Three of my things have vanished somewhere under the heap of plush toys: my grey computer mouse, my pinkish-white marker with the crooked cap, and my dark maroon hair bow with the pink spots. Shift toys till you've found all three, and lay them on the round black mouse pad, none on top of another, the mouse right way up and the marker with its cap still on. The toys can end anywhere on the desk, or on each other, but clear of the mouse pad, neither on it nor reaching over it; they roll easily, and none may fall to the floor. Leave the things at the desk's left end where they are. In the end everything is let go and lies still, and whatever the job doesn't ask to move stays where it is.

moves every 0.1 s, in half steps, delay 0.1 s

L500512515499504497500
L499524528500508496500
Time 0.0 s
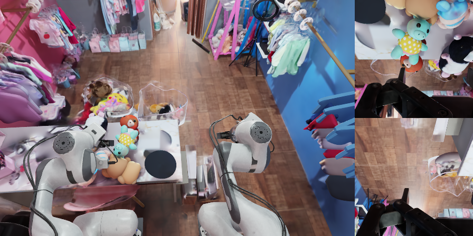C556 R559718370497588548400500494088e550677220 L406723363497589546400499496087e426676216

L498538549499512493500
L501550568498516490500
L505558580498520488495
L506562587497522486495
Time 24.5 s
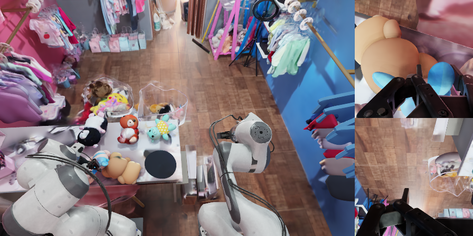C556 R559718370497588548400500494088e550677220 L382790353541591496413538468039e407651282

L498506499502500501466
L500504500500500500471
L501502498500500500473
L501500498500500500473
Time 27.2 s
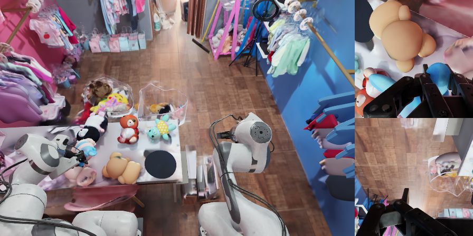C556 R559718370497588548400500494088e550677220 L375760353531594512415533459025e409656247

L475480493499490506490
L474478495501490507490
L476478496501492507490
L481478498502494505490
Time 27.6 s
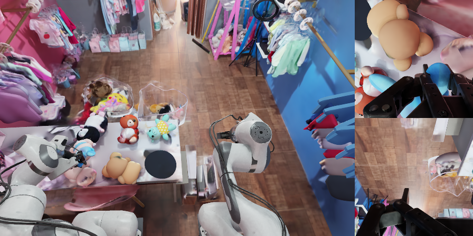C556 R559718370497588548400500494088e550677220 L373760353530595513416533457025e409656246

L486480498500494504490
L487482499500494504490
L487482499500494504490
L486482498500494504490
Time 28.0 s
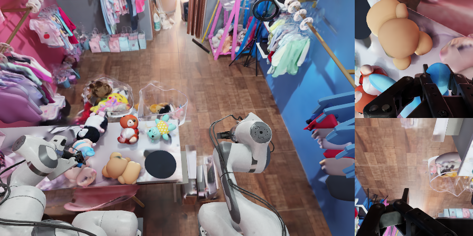C556 R559718370497588548400500494088e550677220 L372759353530595513416532457025e409656246

L487482499
L492486499
L498492499
hold
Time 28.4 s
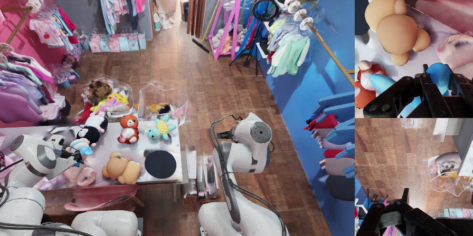C556 R559718370497588548400500494088e550677220 L370757353527595515417531455025e410657244

L503502497
L502504496
L502504496
L502504496
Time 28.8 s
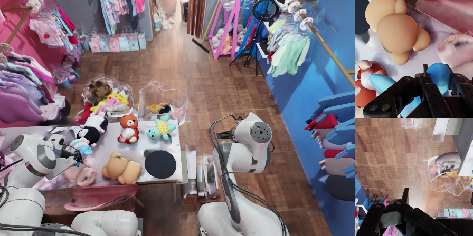C556 R559718370497588548400500494088e550677220 L371757353527595515417531455025e410657244

hold
hold
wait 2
L470498500501496503490
L442494499504492506490
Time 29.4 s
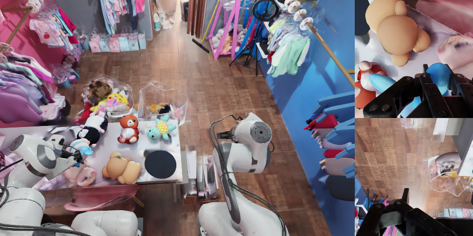C556 R559718370497588548400500494088e550677220 L371757352528595514417531454025e410657244

L415492500507488509490
L399492502509486510490
L394496504510486511490
L393502506510488511490
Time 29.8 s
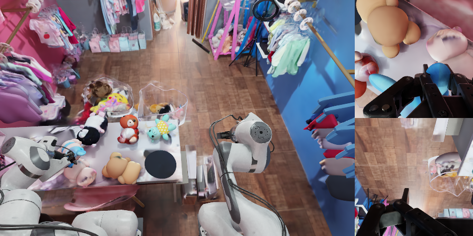C556 R559718370497588548400500494088e550677220 L359756351523596519419529448025e410656246

L393510506512488514490
L393514506511486516490
L395522507511486516490
L397528508511484516490
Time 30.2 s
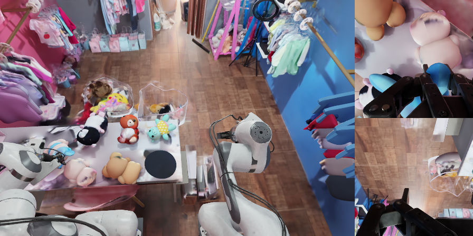C556 R559718370497588548400500494088e550677220 L346757351516596524422527444025e409655249

L401538507512484514490
L404544511513484514490
L411552514513484514490
L416558514513484514490
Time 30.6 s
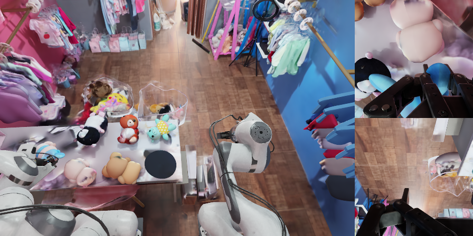C556 R559718370497588548400500494088e550677220 L330763350506595531426525437025e406654256

L423568512512482514490
L428576510511482516490
L434582506510482517490
L441582505508484517490
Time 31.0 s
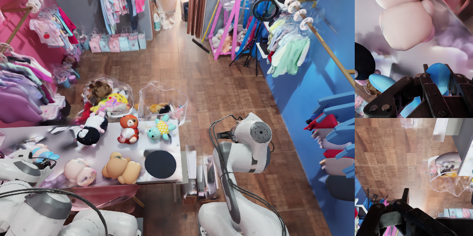C556 R559718370497588548400500494088e550677220 L321771351500593537431526433025e402653264

L456562501504488515490
L455560498504488515490
L452564499506486516490
L451578498509486515490
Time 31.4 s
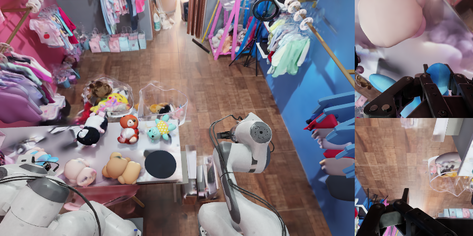C556 R559718370497588548400500494088e550677220 L314782351490592538435523428025e395655273

L455588503510486511490
L461598505513486510490
L464602508514484508490
L475578509513486506490
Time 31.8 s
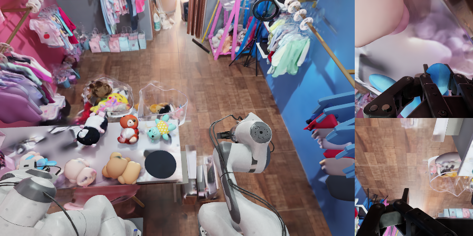C556 R559718370497588548400500494088e550677220 L307793350481590540438521424025e384660273

L480572511509490504490
L479562508507492505490
L477554508504492506490
L479542508504494506490
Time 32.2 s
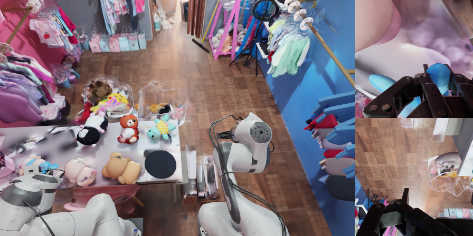C556 R559718370497588548400500494088e550677220 L307803350480588542441523423025e374666272

L482536507502496505490
L482532505
L484530502
L484524502
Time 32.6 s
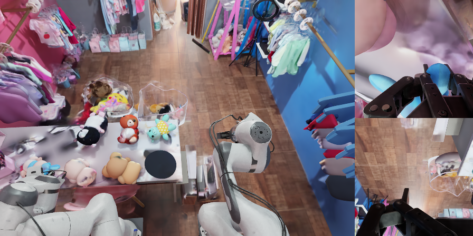C556 R559718370497588548400500494088e550677220 L306808351479588543442524422025e369670273

L487524501
L487522501
L487524501
L487520501502500505490
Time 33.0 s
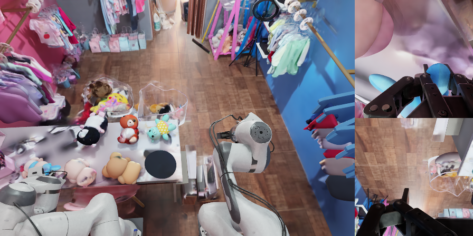C556 R559718370497588548400500494088e550677220 L306811351479588543443524422025e367672273

L487516501501500507490
L486516498501500507490
L486512496499500506530
L486510496499500506530
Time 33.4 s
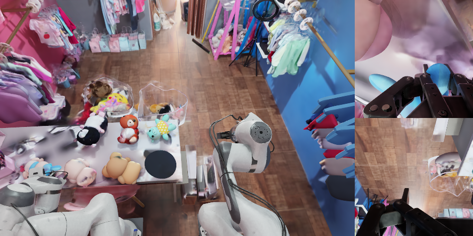C556 R559718370497588548400500494088e550677220 L306812351479588543443525422025e365674273

L486506498499502506530
L488506497499502506520
L490508498499502506511
L491508496
